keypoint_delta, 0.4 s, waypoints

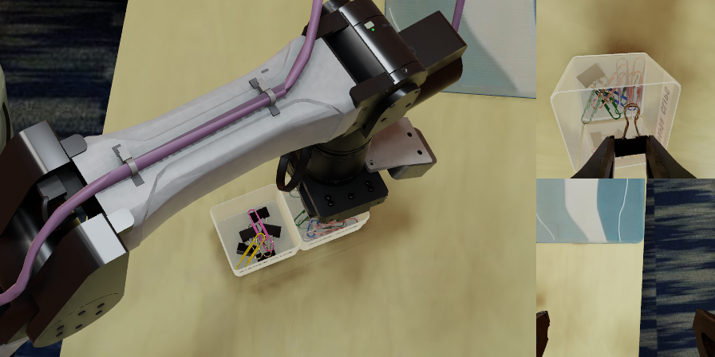R 359 484 197, 4 88 48, 100 -1 -6, 90. L 52 720 180, -4 98 -21, 38 -18 -91, 20. Camera 789, 0 96 27, 100 0 0

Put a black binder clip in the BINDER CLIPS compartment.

R500500500 L498471499494500503497499495
